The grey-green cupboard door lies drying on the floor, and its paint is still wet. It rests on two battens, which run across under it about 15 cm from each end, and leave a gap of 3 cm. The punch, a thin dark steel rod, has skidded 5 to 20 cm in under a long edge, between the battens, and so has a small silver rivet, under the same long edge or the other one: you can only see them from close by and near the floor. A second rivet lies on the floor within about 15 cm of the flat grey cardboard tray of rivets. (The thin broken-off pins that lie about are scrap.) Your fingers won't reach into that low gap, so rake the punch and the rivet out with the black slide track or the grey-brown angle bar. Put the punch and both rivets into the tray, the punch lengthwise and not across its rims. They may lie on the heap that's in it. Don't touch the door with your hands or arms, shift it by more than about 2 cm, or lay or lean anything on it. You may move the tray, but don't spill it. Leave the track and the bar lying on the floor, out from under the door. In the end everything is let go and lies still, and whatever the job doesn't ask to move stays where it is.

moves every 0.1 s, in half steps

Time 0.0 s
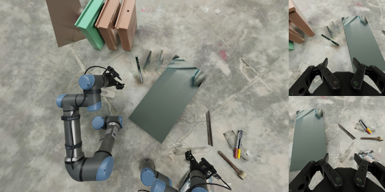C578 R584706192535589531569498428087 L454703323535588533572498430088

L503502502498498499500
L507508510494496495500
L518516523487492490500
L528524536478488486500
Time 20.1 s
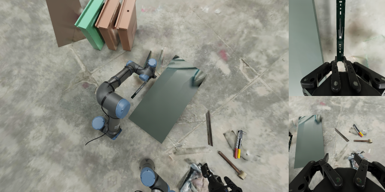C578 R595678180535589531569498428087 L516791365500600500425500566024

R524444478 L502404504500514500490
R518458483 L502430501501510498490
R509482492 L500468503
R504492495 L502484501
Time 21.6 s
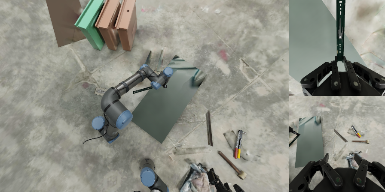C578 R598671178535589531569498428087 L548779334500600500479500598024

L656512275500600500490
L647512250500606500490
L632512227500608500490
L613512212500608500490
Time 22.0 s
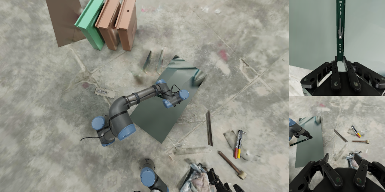C578 R598671178535589531569498428087 L575781288500600500544500590024

L592514201500608500490
L567514198500608500490
L542514201499604502490
L520514213500598503490
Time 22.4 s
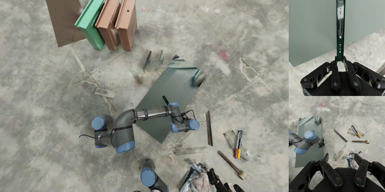C578 R598671178535589531569498428087 L586782240500600500587500550024

L500514233502590501490
L486514259500582500490
L474512291500570500490
L473510330500558500490
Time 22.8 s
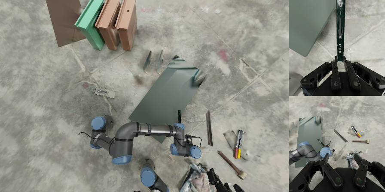C578 R598671178535589531569498428087 L584784191500600500600500495024

L475510374500542500490
L484508425500526500490
L492506467499510502490
L498504493
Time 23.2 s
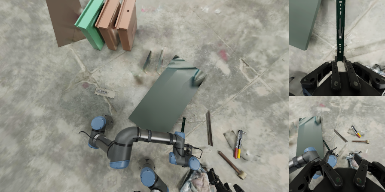C578 R598671178535589531569498428087 L581785178500600500598500479024

L500504500
L502504501
L502504501
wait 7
L500512500
L500524500
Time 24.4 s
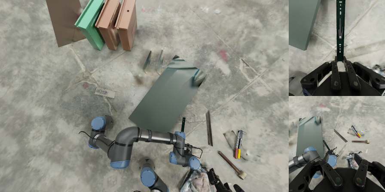C578 R598671178535589531569498428087 L581786178500600500598500479024

L500526500
L498526499
L500528500
L498534499
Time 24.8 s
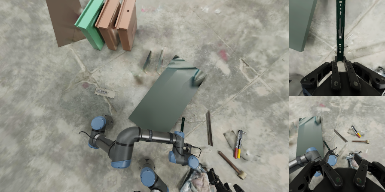C578 R598671178535589531569498428087 L581791178500600500598500479024

L498536499
L498536499
L500528500
L500526500
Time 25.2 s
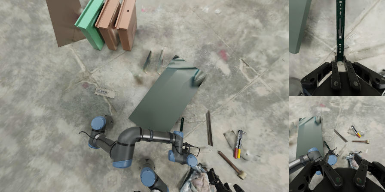C578 R598671178535589531569498428087 L581796178500600500598500479024

L498528499
L498534499
L498536499
L500526500
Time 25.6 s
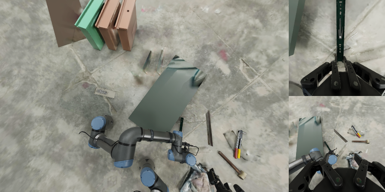C578 R598671178535589531569498428087 L581802178500600500598500479024

L498522509497492500490
L500518517497486500490
L500520523497482500490
L502510524500482500490
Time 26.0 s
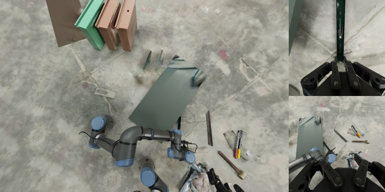C578 R598671178535589531569498428087 L582805181500600498599500487024

L500508530500478500490
L500506533500476500490
L501502528500480500490
L502496527498480499490
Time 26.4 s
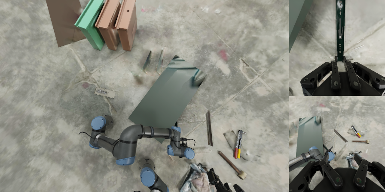C578 R598671178535589531569498428087 L582806186499600498600501501024

L501496528498478499490
L502496534498474499490
L501496528500478500490
L502496527500480500490
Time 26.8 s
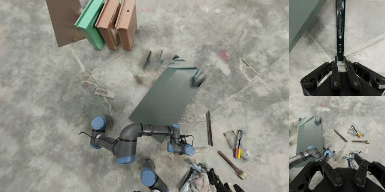C578 R598671178535589531569498428087 L582807191500600497599501514024

L504494528500480500490
L505496534498478499490
L503494532498478499490
L503496532498478499490
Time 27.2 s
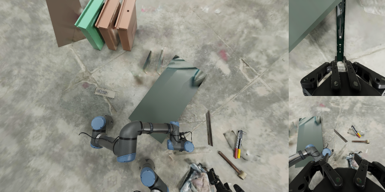C578 R598671178535589531569498428087 L583806197500600497596501526024

L504496531500478500490
L506496532501478498490
L504496531501478498490
L502496524501484498490
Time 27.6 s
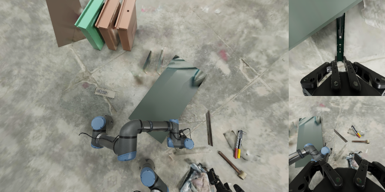C578 R598671178535589531569498428087 L584806203501600497591500541024

L504496525500486500490
L505494526500486500490
L505494534500480500490
L504494531498480499490
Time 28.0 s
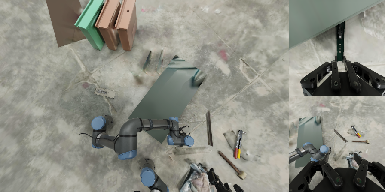C578 R598671178535589531569498428087 L584806207501600497588501548024

L503496522498486499490
L502496524500492500490
L501496526500494500490
L502496534500494500490
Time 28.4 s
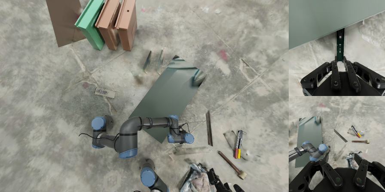C578 R598671178535589531569498428087 L585806212501600497584501555024

L502496531500494497490
L500496530
L499496532
L500494533
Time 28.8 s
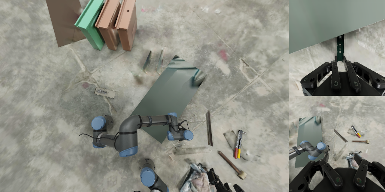C578 R598671178535589531569498428087 L585806218502600497582500557024

L500494527
L500496527500502500490
L500496530
L499496534500504500490
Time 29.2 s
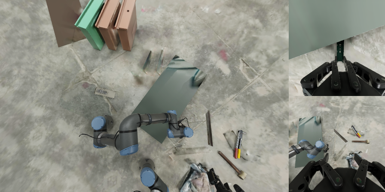C578 R598671178535589531569498428087 L585806223502600497583500556024

L499496524
L506496522500512500490
L513496522498522499490
L519496524498534499490
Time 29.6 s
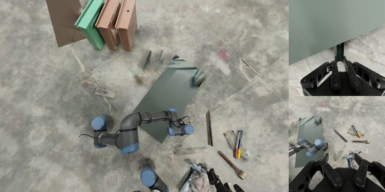C578 R598671178535589531569498428087 L586806227502600497587500550024

L518500519498536499490
L521500516500538500490
L518500516500538500490
L512500511500526500490
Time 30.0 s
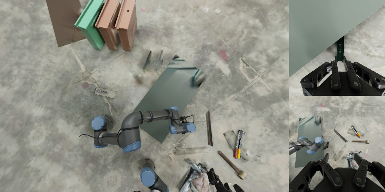C578 R598671178535589531569498428087 L590806231501600495596500528024

L510500510500524500490
L513502510500524500490
L514500511500526500490
L512500511500524500490
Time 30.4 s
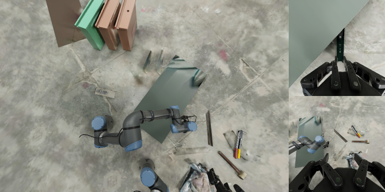C578 R598671178535589531569498428087 L592806233500600495599500513024

L510500510500524500490
L510500510500526500490
L508500506500518500490
L505500506500520500490
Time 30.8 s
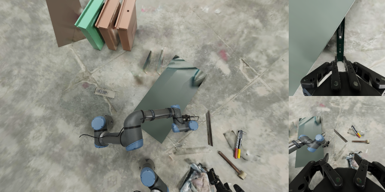C578 R598671178535589531569498428087 L594806234500600495600500497024

L505502506500522500490
L506500509500526500490
L504500505499516502490
L504500505499516502490
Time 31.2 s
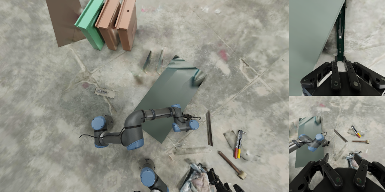C578 R598671178535589531569498428087 L595806235499600495599500484024

L504500505500518500490
L505500506500524500490
L502500504500516500490
L502500504500514500490
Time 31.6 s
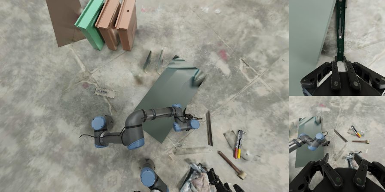C578 R598671178535589531569498428087 L595806236498600495596500473024

L500502503500514500490
L501502506500518500490
L504500505500518500490
L504500505500518500490
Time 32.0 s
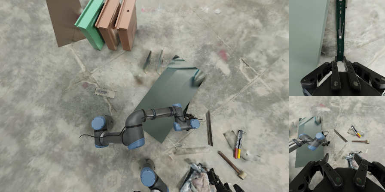C578 R598671178535589531569498428087 L596806237498600495593500463024

L504500505500518500490
L501500506500516500490
L502500504500512500490
L502500504500512500490
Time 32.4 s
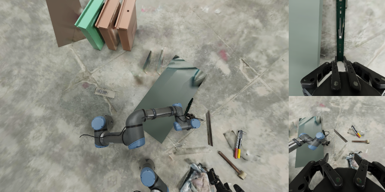C578 R598671178535589531569498428087 L596806238497600495589500454024

L502500504500514500490
L502500504500514500490
L502500504500512500490
L502500504500508500490
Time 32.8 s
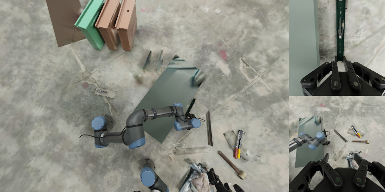C578 R598671178535589531569498428087 L597806238497600495585500447024

hold
hold
hold
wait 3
L500492500504500498490
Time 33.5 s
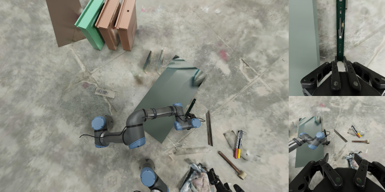C578 R598671178535589531569498428087 L597806239497600495584500446024

L500482500508498496490
L500476500509502494490
L501474498506506495490
L501482498502522497490
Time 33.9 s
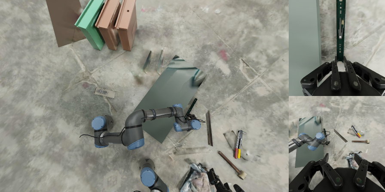C578 R598671178535589531569498428087 L597803239499600500583500444024

L500490497501532498490
L500496497500542500490
L500498497500542500490
L501504498500536500490
